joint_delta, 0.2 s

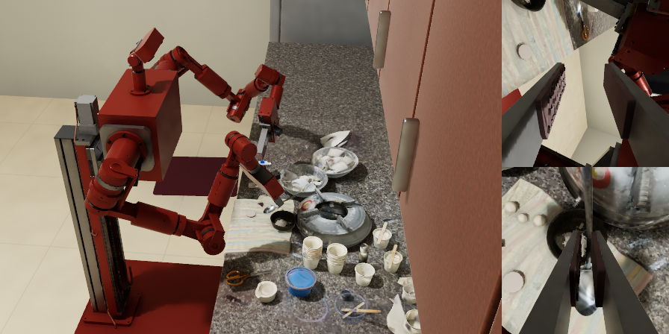R joints 152 -103 -109 -92 17 124 0, 431 -86 114, 43 23 -87, 58 -81 7, 7. L joints -130 -74 128 -112 -85 77 -56, 359 68 193, -15 -88 -44, -8 -43 90, 30. Camera 495 -1560 1254, -8 82 -56, 99 10 0

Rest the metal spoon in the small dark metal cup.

R529485499551550488406493
